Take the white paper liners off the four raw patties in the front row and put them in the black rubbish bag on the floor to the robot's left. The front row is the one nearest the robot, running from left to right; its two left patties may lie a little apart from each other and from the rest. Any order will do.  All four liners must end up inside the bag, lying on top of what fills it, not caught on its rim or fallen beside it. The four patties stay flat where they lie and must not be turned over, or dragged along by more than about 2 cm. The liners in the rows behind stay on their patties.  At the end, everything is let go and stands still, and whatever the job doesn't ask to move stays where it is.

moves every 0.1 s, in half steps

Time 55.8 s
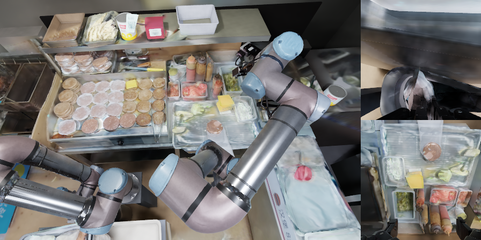C561 R570654394496588548400501491088 L356806261506598480402502479009

hold
L498508502
L488530505
L475564508500500498491
L465604514500500496491
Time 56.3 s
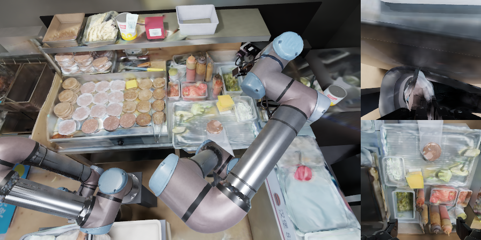C561 R570654394496588548400501491088 L355809261507598480402502479009

L461644515
L465680514500498494491
L477708510
L494724506500498494491
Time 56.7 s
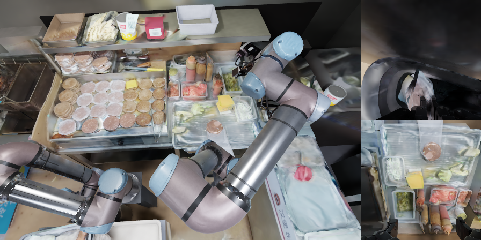C561 R570654394496588548400501491088 L351829263509598480402505478009

L512726501
L526712496
L534682494500498496491
L532638494
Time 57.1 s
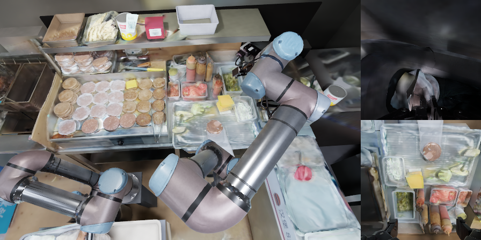C561 R570654394496588548400501491088 L353852263511597480403506478009

L524590496
L514554497
L506528498
L502514500
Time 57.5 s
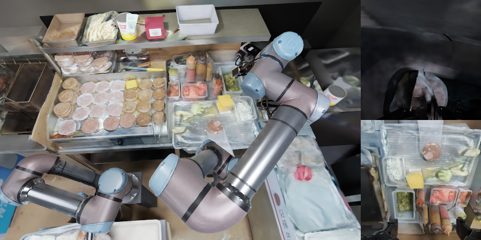C561 R570654394496588548400501491088 L356863262512597480403507477009

L498506500
hold
hold
hold
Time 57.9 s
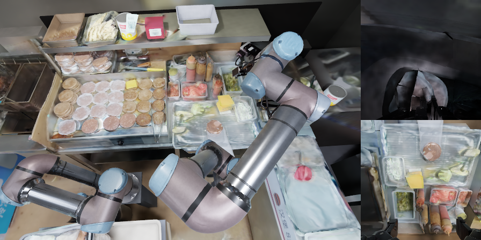C561 R570654394496588548400501491088 L356863262512597480403507477009

hold
hold
hold
L500490502500500500521
L498482504500500500521
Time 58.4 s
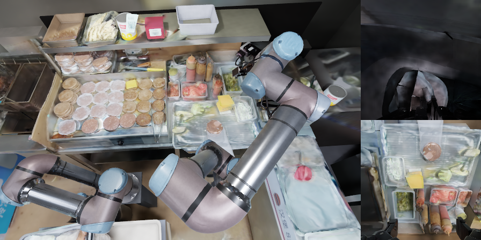C561 R570654394496588548400501491088 L355863262512597480403507477009

L495460508500500500521
L493444510500502500521
L489406517500502500515
L485372521
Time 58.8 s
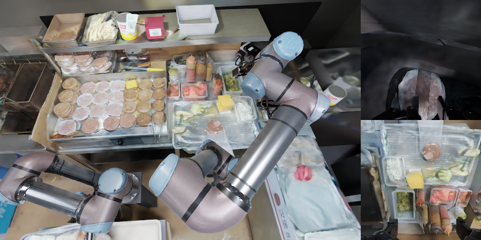C561 R570654394496588548400501491088 L355857263512597480403507477030

L482344529
L480328533
L479324545502494500500
L476326555504486500500
